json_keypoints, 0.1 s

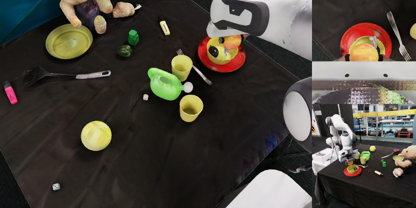R 520 -347 122, 1 0 -100, 50 86 1, 64. Camera 244 245 761, 35 -30 -89, -64 -77 1
{"arm": {"points": [519.0, -346.7, 241.6, 499.0, -382.8, 121.4, 541.1, -310.6, 121.8]}}

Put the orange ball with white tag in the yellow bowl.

{"arm": {"points": [533.7, -362.0, 213.5, 513.5, -395.8, 93.5, 552.8, -327.7, 93.5]}}
